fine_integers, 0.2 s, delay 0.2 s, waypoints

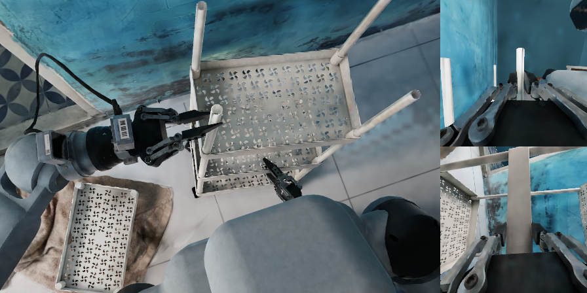R 206 -107 314, 93 34 -17, 19 -5 98, 45. L 250 7 809, -12 -96 25, -99 14 6, 15. Camera 110 46 1458, 15 -5 -99, -32 -95 0
20562,-10747,31359,12271,15648,14325,4482,25024,726,80858,9701,-10351,11706,1487

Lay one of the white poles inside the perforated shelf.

20561,-10750,31357,12269,15684,14342,0,24968,347,83667,9658,-10523,11687,0
